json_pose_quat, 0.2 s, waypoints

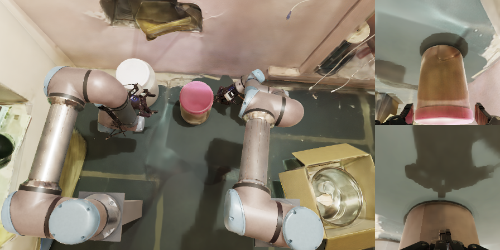R 639 -145 98, -25 70 -67, -94 -33 0, 2. L 550 189 269, 15 -80 -58, 98 18 0, 87. Camera 77 1 1629, 26 1 -97, 3 -100 0
{"right": {"position": [0.639, -0.145, 0.098], "rotation": [0.236, -0.743, 0.529, 0.334], "gripper": 0.002}, "left": {"position": [0.550, 0.189, 0.269], "rotation": [0.353, 0.566, 0.684, -0.296], "gripper": 0.087}}

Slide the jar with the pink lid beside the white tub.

{"right": {"position": [0.639, -0.138, 0.099], "rotation": [0.235, -0.744, 0.529, 0.334]}, "left": {"position": [0.550, 0.188, 0.270], "rotation": [0.354, 0.566, 0.684, -0.295]}}
